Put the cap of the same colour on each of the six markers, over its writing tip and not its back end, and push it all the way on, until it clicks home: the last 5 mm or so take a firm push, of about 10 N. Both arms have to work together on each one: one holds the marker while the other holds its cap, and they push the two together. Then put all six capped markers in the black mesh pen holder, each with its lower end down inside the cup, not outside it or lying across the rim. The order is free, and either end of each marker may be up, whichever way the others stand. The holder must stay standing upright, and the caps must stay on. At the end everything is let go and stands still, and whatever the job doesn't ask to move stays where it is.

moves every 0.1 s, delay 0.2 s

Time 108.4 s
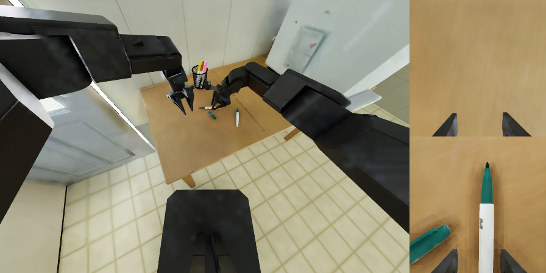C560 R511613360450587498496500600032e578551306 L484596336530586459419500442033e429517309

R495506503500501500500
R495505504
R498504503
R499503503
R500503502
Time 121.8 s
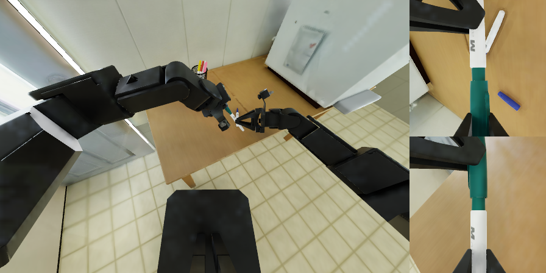C560 R532591321407533518533547582010e625572253 L522582331557569545428568488011e421543302

R490492505 L508507491
R488491505501499503491 L509508489498503500490
R487489506501499503491 L512509487498503499490
R487488507501499503491 L512509486498503499490
R487488506501499503491 L513510485498503500490
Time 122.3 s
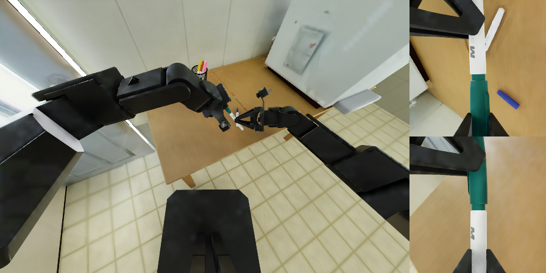C560 R531591323408534518534548581010e624572254 L522582332557568546428568487011e422544302

R485485507502499504491 L515511482498504500490
R485484507502499505491 L516511480497504499490
R500500500500500500491 L500500500500500500490
R500500500 L500500500500500500490
hold
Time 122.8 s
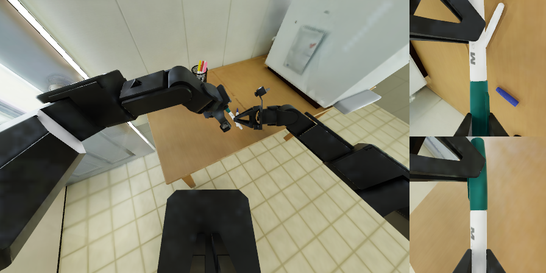C560 R531592323408536517534548581010e623572256 L522583333555568549428568487011e422545302

R498499500
hold
R498499500500500500515
R499499501500500500515
R499499500500500500512
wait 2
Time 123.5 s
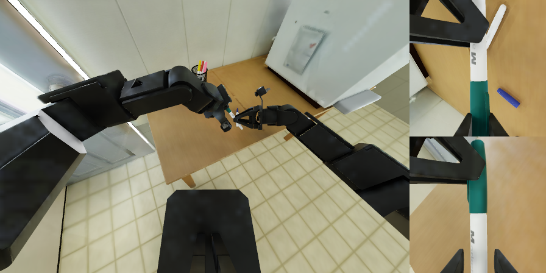C560 R531591324408536518535548580023e624572256 L523583333555568549428568487011e422545302

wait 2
R503496501
R507493501
R514491504501499499500 L493494517503502504490
R521493506502499497500 L488487533507504508490
R527498525504498488512 L479471561514503513490
R532504541506497481512 L472463579517502515490
